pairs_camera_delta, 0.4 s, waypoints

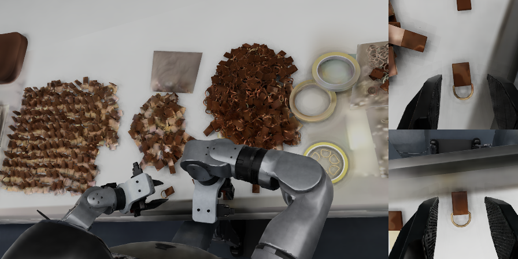R 64 151 677, 32 57 76, -93 1 38, 37. L -77 153 734, 77 0 64, 32 87 -38, 37. Camera 705, -36 -25 -90

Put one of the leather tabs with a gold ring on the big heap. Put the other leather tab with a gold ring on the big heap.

R: position x=+2 y=-4 z=+7 rotation rx=-0.2 ry=-0.2 rz=+0.0 grip=-1 | L: position x=+4 y=-1 z=+5 rotation rx=+0.1 ry=+0.2 rz=-0.7 grip=-1
